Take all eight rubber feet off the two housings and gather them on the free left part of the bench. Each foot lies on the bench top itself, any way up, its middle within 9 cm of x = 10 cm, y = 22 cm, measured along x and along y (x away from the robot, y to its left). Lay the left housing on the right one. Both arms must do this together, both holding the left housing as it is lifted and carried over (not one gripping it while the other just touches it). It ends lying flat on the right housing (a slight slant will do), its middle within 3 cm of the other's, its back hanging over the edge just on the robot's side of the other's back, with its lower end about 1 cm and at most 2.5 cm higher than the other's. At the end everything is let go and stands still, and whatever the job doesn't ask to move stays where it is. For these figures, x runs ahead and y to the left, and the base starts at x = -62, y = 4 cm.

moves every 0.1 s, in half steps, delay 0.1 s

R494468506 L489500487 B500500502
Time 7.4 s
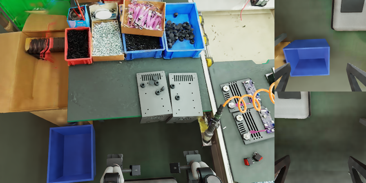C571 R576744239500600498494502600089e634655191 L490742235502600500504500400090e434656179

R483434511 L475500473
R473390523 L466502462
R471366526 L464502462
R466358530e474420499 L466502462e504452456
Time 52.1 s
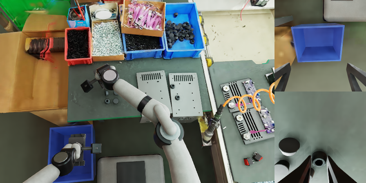C571 R475722334501600500446500584032e534652267 L447742257502600499505499400090e412638196

hold
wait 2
R498468498
R500436498
R538416500502498500510
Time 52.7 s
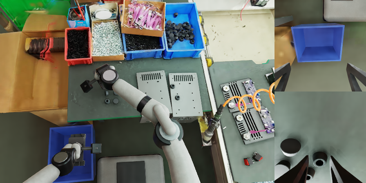C571 R474718333501600499446501584032e537649266 L447742257502600499505499400090e412638196

R580416505502500500510
R634452512500504498506
R653480513
R654496507
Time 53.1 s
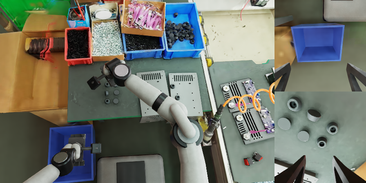C571 R493708332501600499444501583041e551641264 L447742257502600499505499400090e412638196

R646492505
R644486507
R644488505
R644492503
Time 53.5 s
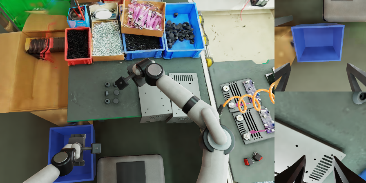C571 R520707333501600499444501583041e570638259 L447742257502600499505499400090e412638196

R642492501
R634490500
R626492500
R596504500
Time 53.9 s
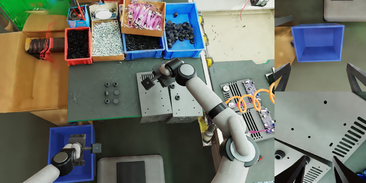C571 R545706332500600499444501583041e582636252 L447742257502600499505499400090e412638196

R574514500
R538528498
R516534499
R504524500
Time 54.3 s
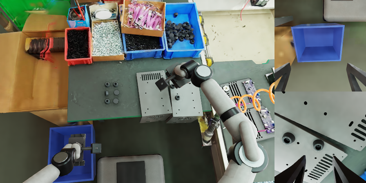C571 R555710333500600500446501584041e586637250 L447742257502600499505499400090e412638196

R502510498
hold
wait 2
R504520502
R508544502
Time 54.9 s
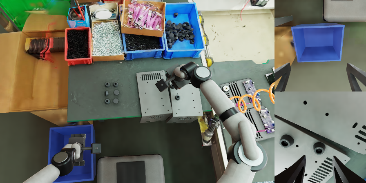C571 R556712333500600500446500584041e586639251 L447742257502600499505499400090e412638196

R506548500
R502540496
R498518500
R498508502
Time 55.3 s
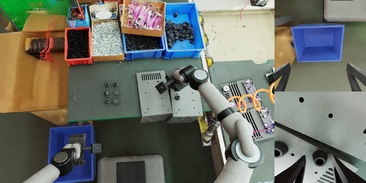C571 R557719333500600499446501584041e587641252 L447742257502600499505499400090e412638196

R498504502
R500506502
R500506500502500500472
R500504500502500500472
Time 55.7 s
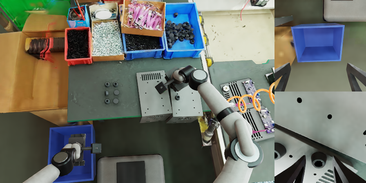C571 R556720333500600500445500584030e586641252 L447742257502600499505499400090e412638196

R500502498500500500484
R502500500500500500490
R502498500500500500490
R502500500500502500490
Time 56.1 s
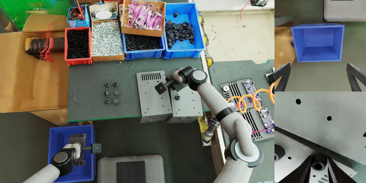C571 R556720333500600500445500584023e586641252 L447742257502600499505499400090e412638196

R494468500
R486436497
R434438492
R390454493
R357484482
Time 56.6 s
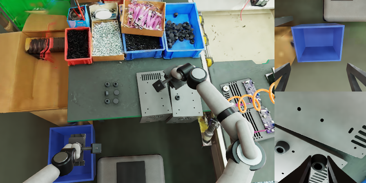C571 R547711333500600502448499585023e583638252 L447742257502600499505499400090e412638197

R349500477496494500490
R355504478
R357500480
R355498480
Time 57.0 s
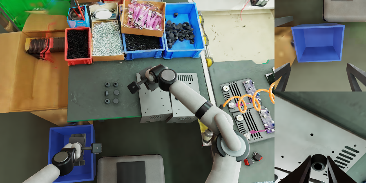C571 R520712329501600500447500585023e572638258 L447742257502600499505499400090e412638197

R351496480
R355498480e414522531
R355500478e408526527
R357506476
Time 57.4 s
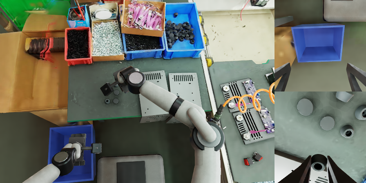C571 R491711327500600501446499584023e555641263 L447742257502600499505499400090e412638197

R357510476
R375524479
R395540478
R445552485
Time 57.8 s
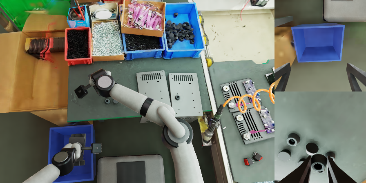C571 R467716323501600501445500584023e538647266 L447742257502600499505499400090e412638197

R478548491
R500532500
R504522504
R502510504502502500514
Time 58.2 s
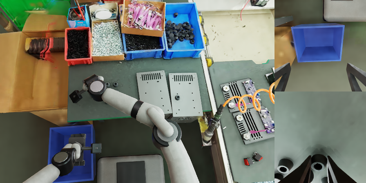C571 R465722322501600499445501584023e532651266 L447742257502600499505499400090e412638197

R502504502502502500511
R500502500500500500509
hold
hold
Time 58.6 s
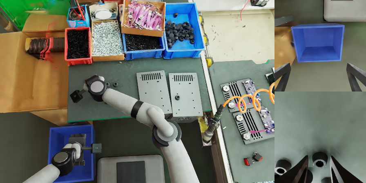C571 R465723323501600500446500584033e532651266 L447742257502600499505499400090e412638197

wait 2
R500466500
R500434498
R538414498500500500509
R580416499502500500509
